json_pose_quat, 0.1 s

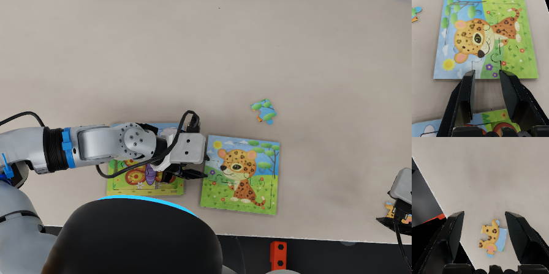R 184 -354 47, 16 41 -90, 92 -40 -2, 51. L 215 -18 27, 1 -74 -67, -100 -3 1, 29. Camera 64 -44 672, 31 4 -95, 14 -99 0
{"right": {"position": [0.184, -0.354, 0.047], "rotation": [0.132, -0.815, -0.533, -0.186], "gripper": 0.051}, "left": {"position": [0.215, -0.018, 0.027], "rotation": [0.286, 0.657, -0.635, 0.287], "gripper": 0.029}}

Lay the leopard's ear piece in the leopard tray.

{"right": {"position": [0.179, -0.381, 0.046], "rotation": [0.108, -0.834, -0.512, -0.173]}, "left": {"gripper": 0.030}}
